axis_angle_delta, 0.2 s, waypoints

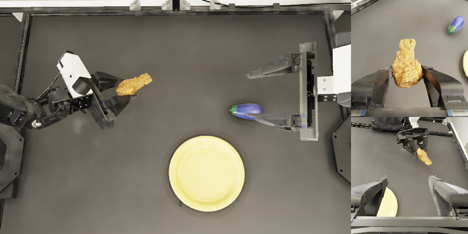R 50 -129 280, 12 92 -37, 98 -6 17, 63. L 140 113 104, 44 -79 -43, -84 -53 12, 41. Camera -160 1 784, 32 1 -95, -1 -100 -1

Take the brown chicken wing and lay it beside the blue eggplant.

right position: 2.1 2.3 -0.4; rotation: -1.00 0.02 -0.04 10.2
left position: -1.0 -3.0 2.9; rotation: 0.05 -0.20 -0.98 7.7; gripper: 0.0
